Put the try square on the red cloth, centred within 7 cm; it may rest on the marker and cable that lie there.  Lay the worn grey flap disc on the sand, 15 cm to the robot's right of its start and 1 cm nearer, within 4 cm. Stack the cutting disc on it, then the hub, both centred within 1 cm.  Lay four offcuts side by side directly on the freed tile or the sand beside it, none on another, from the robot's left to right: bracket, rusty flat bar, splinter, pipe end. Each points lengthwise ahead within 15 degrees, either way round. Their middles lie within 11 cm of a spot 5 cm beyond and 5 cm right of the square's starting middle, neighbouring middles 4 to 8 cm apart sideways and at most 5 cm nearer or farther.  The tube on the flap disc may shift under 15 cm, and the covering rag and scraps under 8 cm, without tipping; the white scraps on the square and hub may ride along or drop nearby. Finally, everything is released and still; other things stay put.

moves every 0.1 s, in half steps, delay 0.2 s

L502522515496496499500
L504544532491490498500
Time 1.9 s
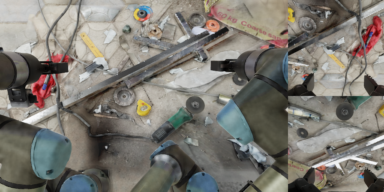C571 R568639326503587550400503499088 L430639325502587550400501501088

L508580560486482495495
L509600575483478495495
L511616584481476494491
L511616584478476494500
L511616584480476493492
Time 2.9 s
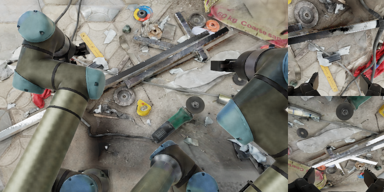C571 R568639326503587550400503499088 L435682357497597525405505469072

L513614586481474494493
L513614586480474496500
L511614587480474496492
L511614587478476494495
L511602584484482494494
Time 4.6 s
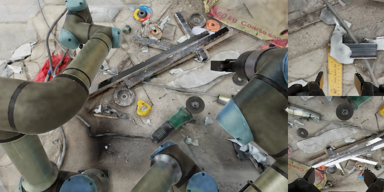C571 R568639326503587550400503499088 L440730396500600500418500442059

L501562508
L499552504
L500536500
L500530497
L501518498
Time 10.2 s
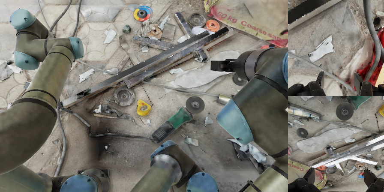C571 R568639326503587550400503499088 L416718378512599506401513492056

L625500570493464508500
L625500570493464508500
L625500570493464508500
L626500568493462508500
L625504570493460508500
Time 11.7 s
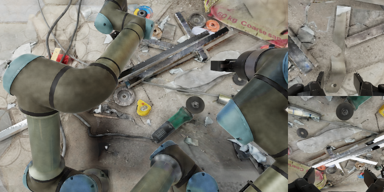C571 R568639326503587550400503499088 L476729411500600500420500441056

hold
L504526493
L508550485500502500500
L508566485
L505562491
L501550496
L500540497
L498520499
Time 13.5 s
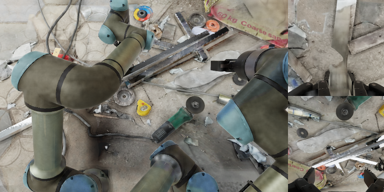C571 R568639326503587550400503499088 L477742409500600500419500441035

L424430526500518500490
L385456537501530498490
L370480543501534498490
L357498545501538498490
L358502543500538500490
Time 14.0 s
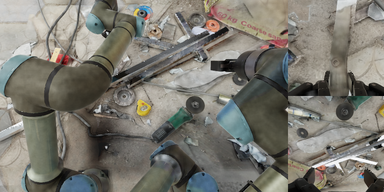C571 R568639326503587550400503499088 L459730415500600500411500455035

L357504542500538500490
L358504543500538500490
L380522536500530500490
L406538529500524500490
L450554515500512500490
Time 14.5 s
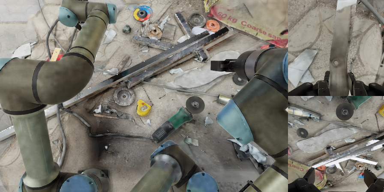C571 R568639326503587550400503499088 L427731425500600500402500483035

L475556510
L497548503
L500540500
L501520498500500500517
L500512500500500500517
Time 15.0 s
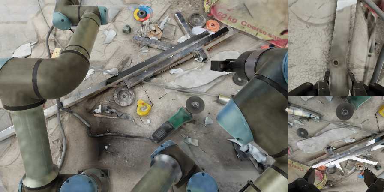C571 R568639326503587550400503499088 L420741427500600500401500488035

L502504501500500500517
L502502501500500500510
hold
hold
L507476498
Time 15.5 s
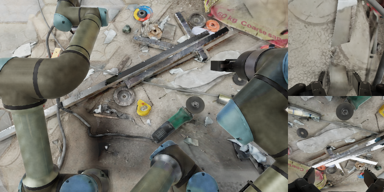C571 R568639326503587550400503499088 L420742427500600500401500488051

L512448492
L549436466500512500500
L580442442500524500500
L609468418500538500500
L615480415500540500500
L618490412500542500500
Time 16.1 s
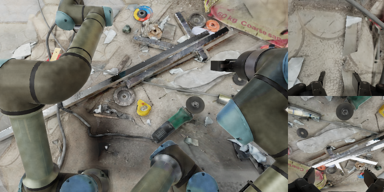C571 R568639326503587550400503499088 L432732418500600500400500500051

L619490413500542500500
L618490412500542500495
L618490412500542500495
L608490419500538500495
L599492427500536500500
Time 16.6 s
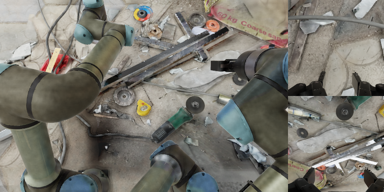C571 R568639326503587550400503499088 L459731398500600500405500533046

L574494446500528500500
L555494458500520500500
L527496478501510498500
L512498489
hold
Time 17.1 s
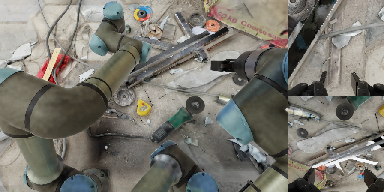C571 R568639326503587550400503499088 L475730386500600500414500551046

hold
hold
L499526502503502508500
L499552502508506515500
L500570503508506515500
L500566500506504508500
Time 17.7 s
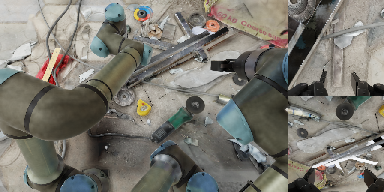C571 R568639326503587550400503499088 L475733386496600502415496552046

L500552500
L501540498
L500522500
L501512498
hold
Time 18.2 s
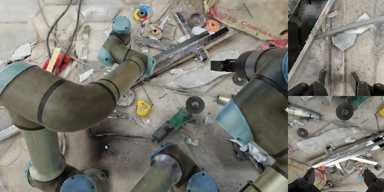C571 R568639326503587550400503499088 L475744386493600505416491554046

hold
L500502500500500500460
L500502500500500500460
L500502500499500502460
L500500500499500502472
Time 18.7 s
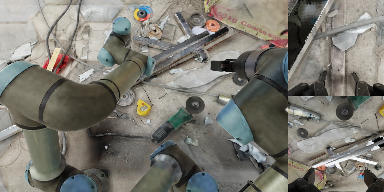C571 R568639326503587550400503499088 L475744386493600505416491554029

L500500500499500502476
L500500500500500500476
L500500500500500500476
L509498514
L519496527
L519470533
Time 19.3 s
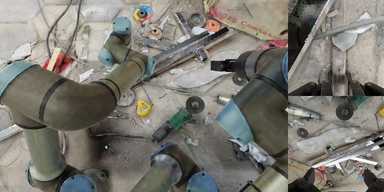C571 R568639326503587550400503499088 L475744387492600505416491554025

L510444528
L461436535500486497490
L417446549500470494490
L373470559499454492490
L368488560499450492490
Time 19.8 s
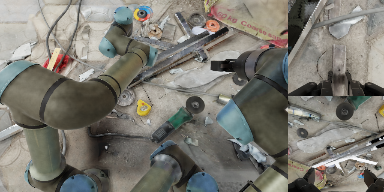C571 R568639326503587550400503499088 L471735395493600504412492547024

L361498559498446493490
L362498560498446493490
L377506552498454493490
L397516545498462493490
L444534525498480496490
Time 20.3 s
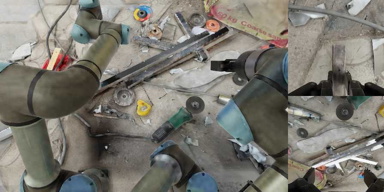C571 R568639326503587550400503499088 L441734408498600501400498509024

L477546511501490498490
L500546500
L500536500
L499516502500500500514
L500506500500500500509
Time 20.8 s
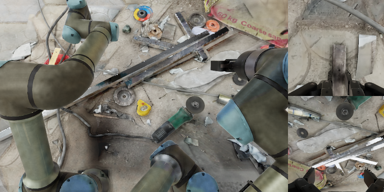C571 R568639326503587550400503499088 L434743411500600501400500499024

L500500500500500500509
hold
hold
hold
hold
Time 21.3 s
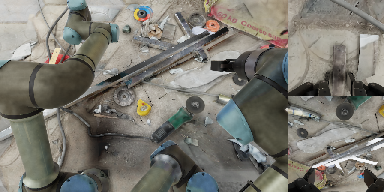C571 R568639326503587550400503499088 L434744411500600500400500499033

L500470497
L501440493
L505396473500496500500
L511376457500492500500
L521404409500468500500
L529448376500446500500
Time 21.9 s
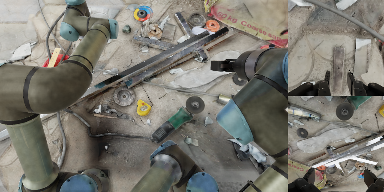C571 R568639326503587550400503499088 L435729406500600500400500497033

L533488350500430500495
L533492353500432500495
L534496352500434500493
L534496352500434500500
L534496352502434501500
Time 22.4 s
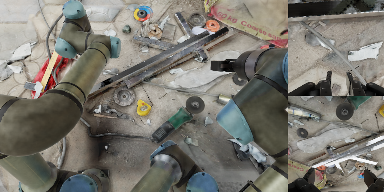C571 R568639326503587550400503499088 L442723375500600500413500451028

L533498350502434501500
L534496352502434501495
L534498352501434498495
L534498352501434498493
L533500350500434500500
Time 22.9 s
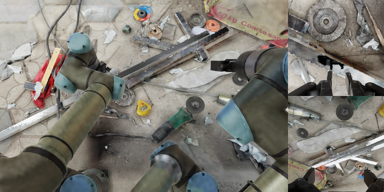C571 R568639326503587550400503499088 L450723341500600500449500414022

L531518368500448500500
L528536381500464500500
L520546416500486500500
L513540442
L505524476
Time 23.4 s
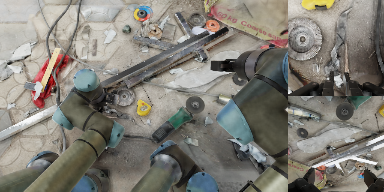C571 R568639326503587550400503499088 L457728312500600500483500401019

L502510489
hold
hold
L503520500
L507540498
L508556497
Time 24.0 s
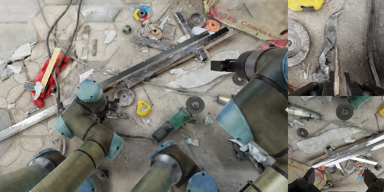C571 R568639326503587550400503499088 L457731309500600500483500402019

L507556498
L504546498
L501536498
L500522500
L500518500
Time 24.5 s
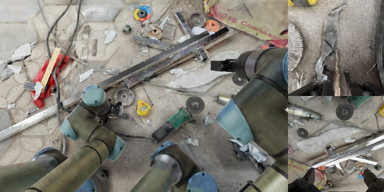C571 R568639326503587550400503499088 L459742309500600500483500402019

L500508500
L498504499
L500500500500498500481
L500500500500498500481
L500500500500498500482
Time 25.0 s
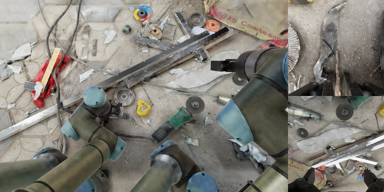C571 R568639326503587550400503499088 L459745309500600500483500401019

L500500500500500500495
L500500500500500500495
L500500500500500500495
L500472500
L500446500
L500406506
L499390507
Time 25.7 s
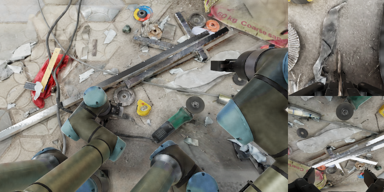C571 R568639326503587550400503499088 L459740309500600500483500401006

L496392541501516498495
L490410571501534498495
L485450614500556500495
L482478633500564500495
L480500647500570500495
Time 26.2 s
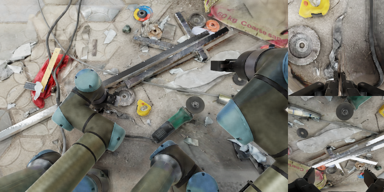C571 R568639326503587550400503499088 L457719320500600500466500406007

L479500649500568500495
L480500647500568500495
L479500649500568500495
L480500647500570500495
L480500647500570500495
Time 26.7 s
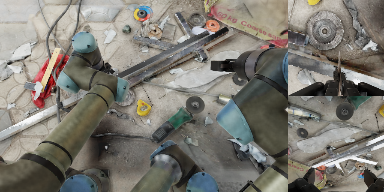C571 R568639326503587550400503499088 L453719353500600500422500438007

L480506644500570500495
L480510644500570500495
L482536620500550500495
L487558600500530500495
L489582567500510500495
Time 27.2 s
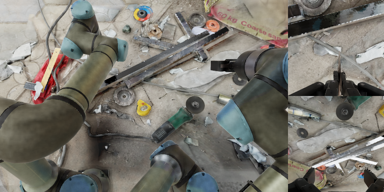C571 R568639326503587550400503499088 L448721386500600500401500487007

L492588554
L495578530
L497564519
L499542507
L499536502
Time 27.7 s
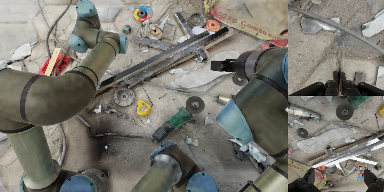C571 R568639326503587550400503499088 L447739397500600500400500491007

L498520499500500500519
L498510499500500500519
L498504499498500499519
L500502500498500499507
hold
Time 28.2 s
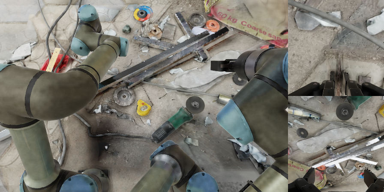C571 R568639326503587550400503499088 L447743397500600501400500491025

hold
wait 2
R478520504496496499500 L500472500
R457540507493494499500 L500446500
R420574515487488497493 L491400495502500501500
R405590518484486497493 L482378487504502501500
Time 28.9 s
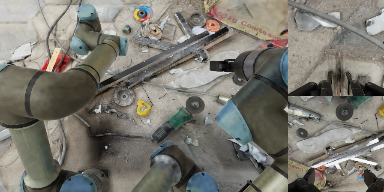C571 R565642327502588548400504497088 L446739397500600500400500491025

R390604523481484497489 L452370463510508501513
R391602521481484497500 L431380445514512499513
R388604521481484497492 L413390429517514499522
R388604519481482497500 L415392430518514497511
R389604520481484497492 L413394429520514499519
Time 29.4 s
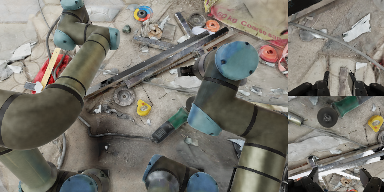C571 R542663331500593536401506485076 L436713388500600507400501497038

R389604520481484497495 L415394428518516500511
R388604521481484497491 L413394426518516500520
R388604519481482497495 L413394426517516499511
R388604519481482497491 L413394426517514499520
R389600520483484495495 L415396428517514499512
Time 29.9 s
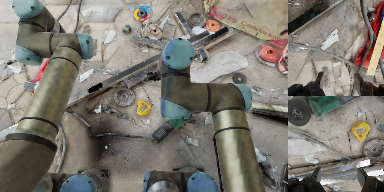C571 R516687336498598522404504471063 L416689372503598521400501510066

R390602523483484495491 L422406434515512498517
R390602523483484495495 L430416441514512499508
R388602521481484497491 L449438458511508499510
R388602521481484497500 L462452467508506499500
R394592521484486497494 L482476484
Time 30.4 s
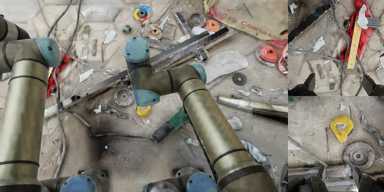C571 R491710341499600508409502459054 L399669358506594532402500519085

R401584519489490498500 L492486493
R422560514496496499500
R440544511
R469520505
R486510504
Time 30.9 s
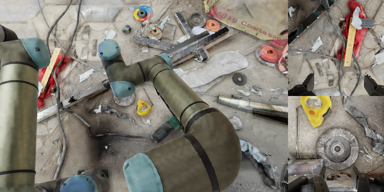C571 R471727344500600500412500453048 L397666356507594534402500520088

hold
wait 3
R504524495
R508546494500498500500
R508564494
R507560498
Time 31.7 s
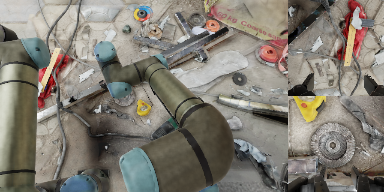C571 R470732344500600500412500452048 L397666356507594534402500520088

R512542505
R522524508
R528508514
R529504515
R531500516
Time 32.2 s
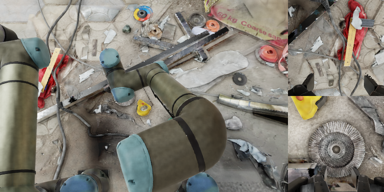C571 R473740345500600500412500452048 L397666356507594534402500520088

R531500516
R504486498
R476468482500504500500
R455458448500520500500
R454460431500536500500
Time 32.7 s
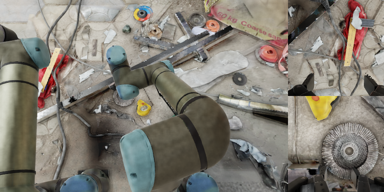C571 R475739346500600500412500452048 L397666356507594534402500520088

R463470430500538500500
R471476445500530500500
R485488471500514500500
R493494486
hold
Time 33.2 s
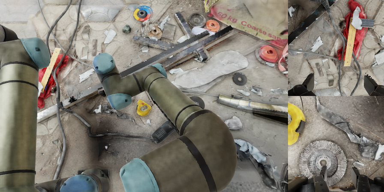C571 R467732334500600500403500474048 L397666356507594534402500520088

hold
R500522500
R498544499
R497560500
R498556499
R500544500
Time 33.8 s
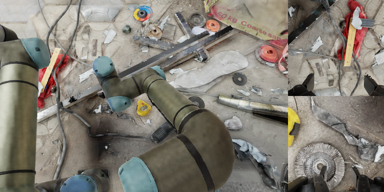C571 R467738334500600500404500473048 L397666356507594534402500520088

R500534500
R500518500
R500510500
R501502498500500500460
R500502500500500500460
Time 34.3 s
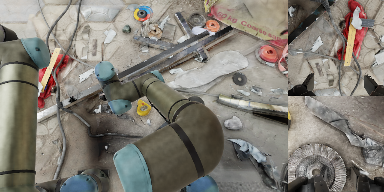C571 R467745334500600500404500473048 L397666356507594534402500520088

R500500500500500500460
R502498494499500502468
R500502497499500502475
R501498496499500502475
R500500500500500500475
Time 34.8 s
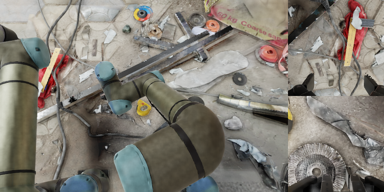C571 R468744333500600500404500473025 L397666356507594534402500520088

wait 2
R500472500
R500444500
R516410503500506500490
R532400506500512500490
R580428512502532501490
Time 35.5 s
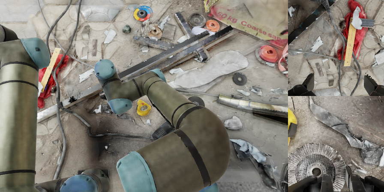C571 R468736333501600499403500474025 L397666356507594534402500520088

R617464515502548501490
R646496516500560500490
R643496516500560500490
R634504514501556498490
R624506513501552498490
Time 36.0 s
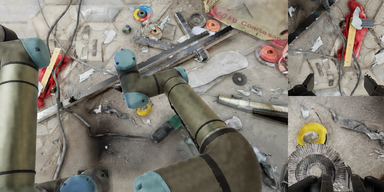C571 R493727336500600499400500509025 L397666356507594534402500520088

R584530510500534500490
R553552506500520500490
R517568502
R508566499
R501550498
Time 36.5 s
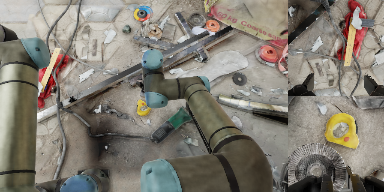C571 R511735338500600500406501534025 L397666356507594534402500520088

R501538498
R500520500500500500517
R500510500500500500517
R500502500500500500517
R501502498500500500511
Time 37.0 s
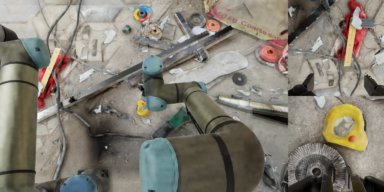C571 R511742338501600500406501534030 L397666356507594534402500520088

hold
hold
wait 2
R503472503
R506442502
R514394505
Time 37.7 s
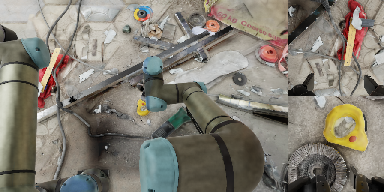C571 R511742337501600499406501534042 L397666356507594534402500520088

R522372506
R563386513502492501506
R599420520502484501506
R635464525500478500512
R639484529500476500507
